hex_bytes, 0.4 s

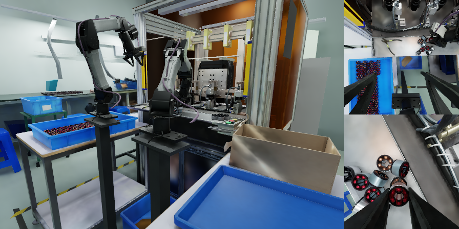R 52 197 1170, -19 91 37, 92 3 39, 34. L -220 -68 1189, 33 88 33, 74 -2 -67, 90. Camera 376, 0 21 98, 100 0 0

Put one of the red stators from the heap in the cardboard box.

7D88425D27BE8297DAFFF800800800800800800000
